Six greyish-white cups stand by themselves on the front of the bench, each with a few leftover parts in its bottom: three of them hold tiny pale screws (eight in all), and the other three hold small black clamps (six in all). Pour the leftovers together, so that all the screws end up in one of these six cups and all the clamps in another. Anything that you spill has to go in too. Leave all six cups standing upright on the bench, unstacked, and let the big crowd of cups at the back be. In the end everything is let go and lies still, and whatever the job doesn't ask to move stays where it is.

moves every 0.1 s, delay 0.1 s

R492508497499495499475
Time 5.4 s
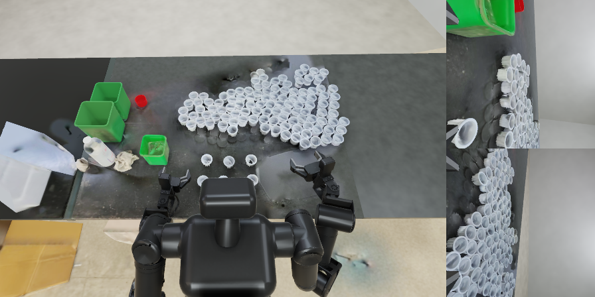C563 R582737362469525592595500532107e583761242 L444770361512526596599499488107e435753223

R483517494497491498475
R477527492496491498481
R474528492497491499495e514480470
R476527491496492500500e517479474
R478529490495492498500
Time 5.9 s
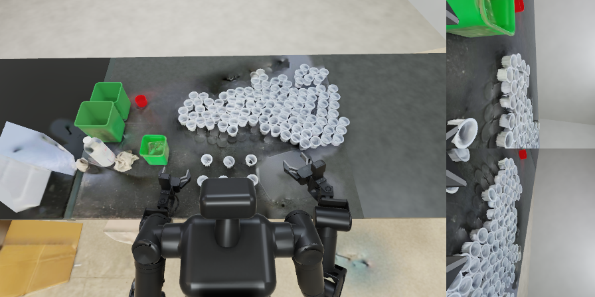C563 R572746359457529585589499546082e586755234 L444770361512526596599499488107e435753223

R475529491497492498500
R476526491497493499500
R476526490496493500500e514486490
R475527491497492499500e517486493
R477527490496492499500
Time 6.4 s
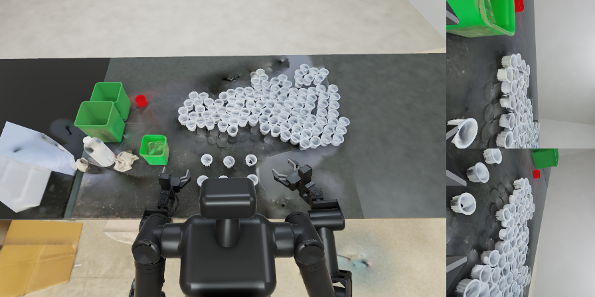C563 R560759355447533578582497557082e592749229 L444770361512526596599499488107e435753223

R476526491497492499500
R475526491497492498500
R476525491497492499500
R478522492498493499500
R481521492497494499500
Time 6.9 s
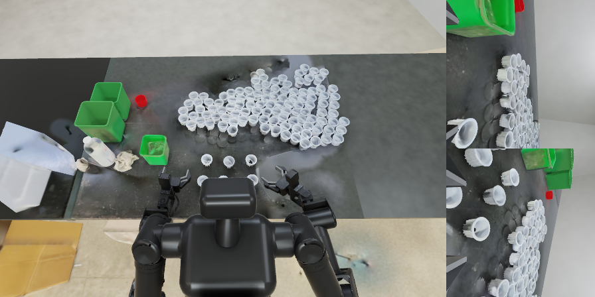C563 R549770351439538569574497567082e596747229 L444770361512526596599499488107e435753223

R483517493498495500500
R486513496499495500500
R490511497498496500500
R492508497499497499500
R493507497499496499500
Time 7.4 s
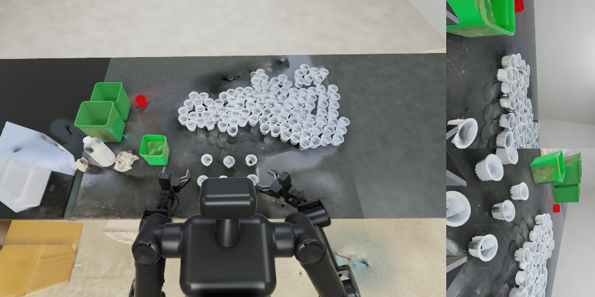C563 R543777349434540564569498572082e598747231 L444770361512526596599499488107e435753223

R493506498499496499500
R495505499
R495505498499498500500
R495505498499497500500
R495505498499497499500
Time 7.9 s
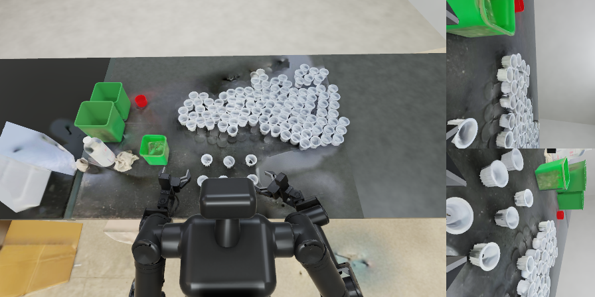C563 R540779348431542559565499576082e599747232 L444770361512526596599499488107e435753223

R496505499
R498503499
hold
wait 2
R495509503
R490516506
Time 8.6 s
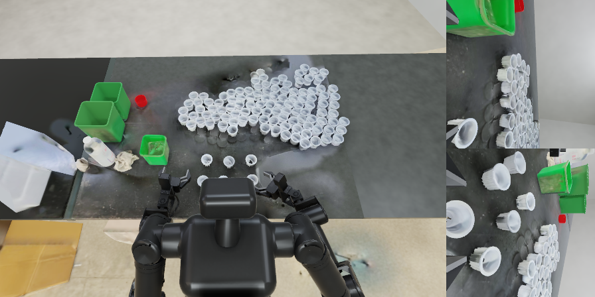C563 R539782348431543558564498577082e599748234 L444770361512526596599499488107e435753223

R491511505
R492508505
R492510505
R492510505
R494507504
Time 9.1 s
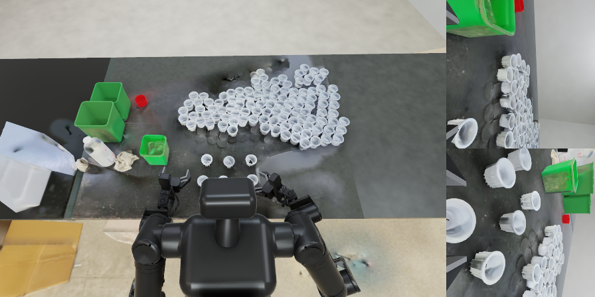C563 R535788350431543558564499577082e598751237 L444770361512526596599499488107e435753223

R495505504500499501492
R496505503500499501492
R496504503500500500494
R496504502
R496504503
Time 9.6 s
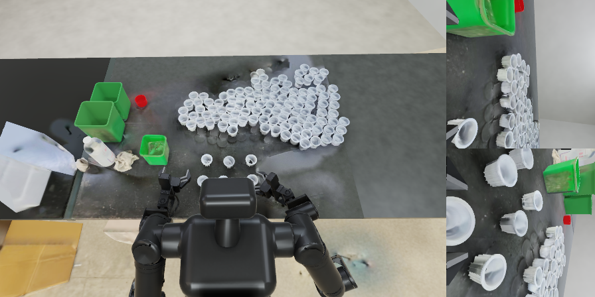C563 R533790352430543558563499577075e597753239 L444770361512526596599499488107e435753223

R497504502
R498502502500500500471
R499501501500500500471
R500500500500500500480
R500501500500500500493
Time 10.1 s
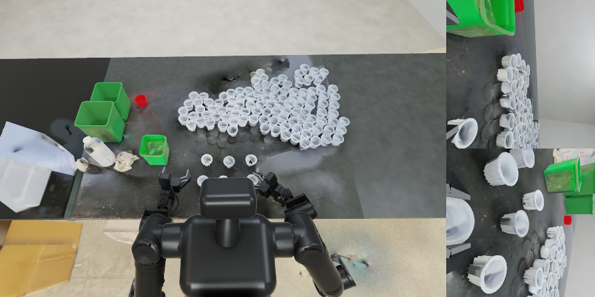C563 R532791353430543558563499577054e597754240 L444770361512526596599499488107e435753223

R500501500500500500492
R500501500500500500492
R500493500
R500485500
R498476503506497496490
